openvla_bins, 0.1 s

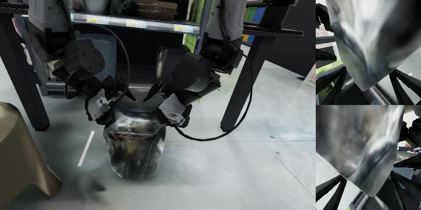R -1 19 469, -69 44 57, -63 -75 -18, 97. L -115 8 475, 56 52 65, -75 65 12, 96. Camera 385, 9 -84 -53

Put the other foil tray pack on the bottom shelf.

128 128 129 128 128 128 254 128 128 128 128 127 127 250
